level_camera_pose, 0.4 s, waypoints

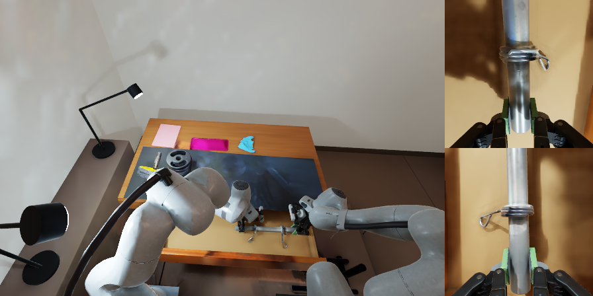R 413 1149 418, -35 92 -14, 3 16 99, 28. L 131 1154 427, 9 98 -19, -4 -19 -98, 28. Camera 1097, 2 76 65, 100 -3 0
R603787355465592486503516599028 L533789357509598481496481402028

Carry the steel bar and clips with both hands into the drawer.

R603790356465592484505519598000 L534791360509598480494481402000
